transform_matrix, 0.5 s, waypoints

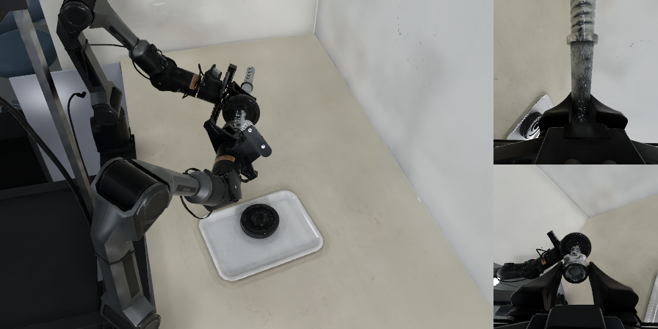R 280 54 227, 34 91 -23, 51 -38 -77, 46. L 346 192 191, 88 -36 -32, 37 8 93, 22. Camera 98 -745 994, 17 66 -73, 97 -25 0
right matrix: 0.786 0.514 0.343 0.280 -0.147 -0.383 0.912 0.054 0.600 -0.768 -0.226 0.227; gripper: 0.046
left matrix: 0.308 0.368 0.877 0.346 0.930 0.078 -0.359 0.192 -0.201 0.927 -0.318 0.191; gripper: 0.022

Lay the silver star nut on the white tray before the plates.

right matrix: -0.213 0.908 0.360 0.280 0.311 -0.286 0.906 0.053 0.926 0.305 -0.222 0.228; gripper: 0.033
left matrix: 0.308 0.368 0.877 0.347 0.930 0.078 -0.359 0.192 -0.201 0.927 -0.318 0.191; gripper: 0.000
